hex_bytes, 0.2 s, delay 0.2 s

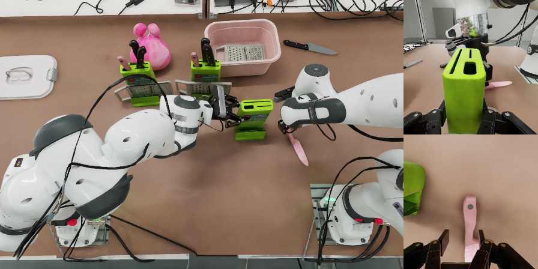R 374 983 353, 7 98 -21, 92 2 38, 50. L 168 898 396, 94 33 8, 8 0 -100, 49. Camera 1035, -1 95 32, 100 1 0

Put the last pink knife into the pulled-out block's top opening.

7FB8008167F88097F9698800800800800800800E4A
